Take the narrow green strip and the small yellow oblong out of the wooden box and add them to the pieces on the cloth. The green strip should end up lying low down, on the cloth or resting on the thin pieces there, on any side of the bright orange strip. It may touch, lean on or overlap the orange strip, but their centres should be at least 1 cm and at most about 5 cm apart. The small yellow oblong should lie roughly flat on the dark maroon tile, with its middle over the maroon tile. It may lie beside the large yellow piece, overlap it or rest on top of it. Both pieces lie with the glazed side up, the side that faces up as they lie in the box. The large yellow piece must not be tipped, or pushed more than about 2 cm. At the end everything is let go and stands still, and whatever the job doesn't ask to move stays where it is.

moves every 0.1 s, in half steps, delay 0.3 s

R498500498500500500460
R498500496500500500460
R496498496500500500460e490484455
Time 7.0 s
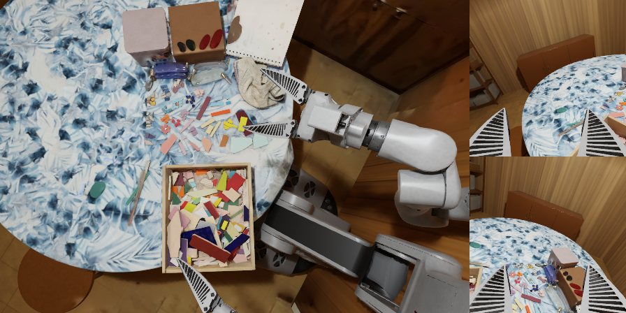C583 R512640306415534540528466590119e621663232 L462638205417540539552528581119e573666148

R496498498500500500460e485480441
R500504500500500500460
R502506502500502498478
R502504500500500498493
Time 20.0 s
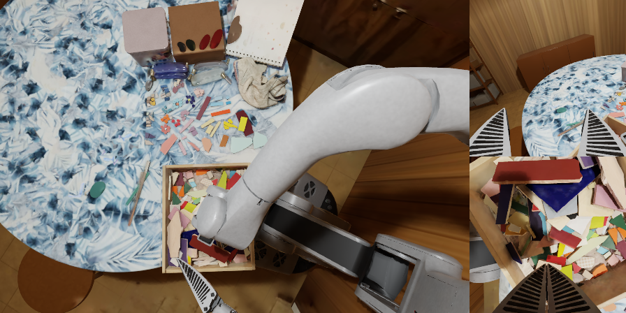C583 R494707245501600498410502543000e544584285 L462638205417540539552528581119e573666148

R504506476498476502514
R504504478498476500500
R502504480500478502500
R502504478500480502500
R502504482500482500500
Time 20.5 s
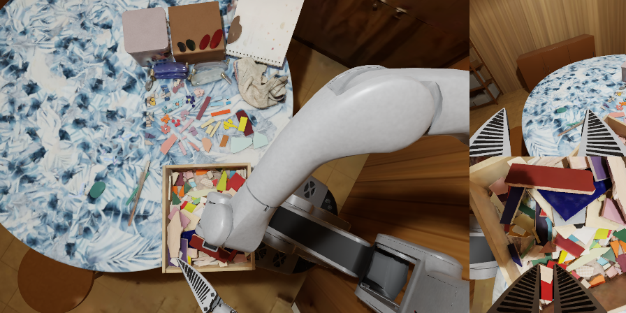C583 R493707241500600497404501528019e544582284 L462638205417540539552528581119e573666148

R501504484500482500500
R501504486500484502500
R503504488498486502500
R503504490500486500500
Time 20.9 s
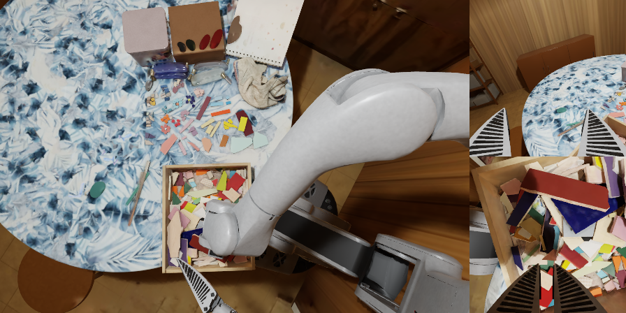C583 R493708237500600497401500516019e544581283 L462638205417540539552528581119e573666148

R501502492500488500500
R499502490500490500500
R501502494500492500500
R501502494500492502500
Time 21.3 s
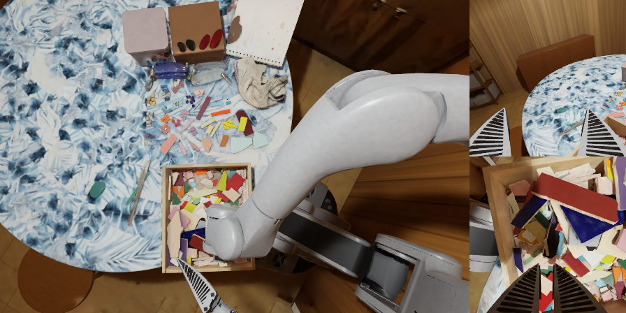C583 R493708234499600496400500507019e543580282 L462638205417540539552528581119e573666148

R499502494500492502500
R499504494500492500500
R500504496500492500500
R500502496500494500500
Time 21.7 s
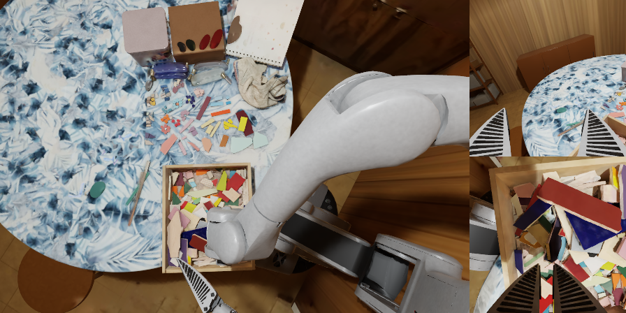C583 R494708233499600496400499502019e543580281 L462638205417540539552528581119e573666148

R500502496500494500500
R500502496500492500500
R500502496500492502500
R502502496500494502500
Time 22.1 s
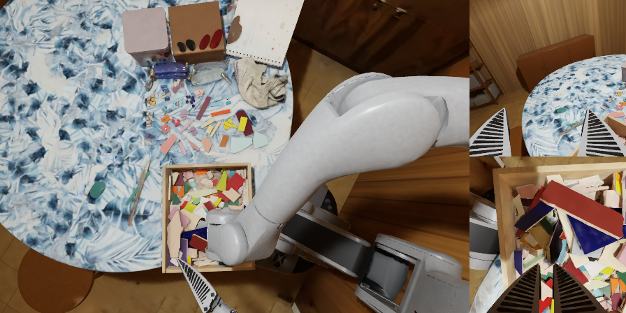C583 R494709231499600496400499498019e543579281 L462638205417540539552528581119e573666148

R500502496500494500500
R498502496500494500500
R500502496500494500500
R500502496500494502500
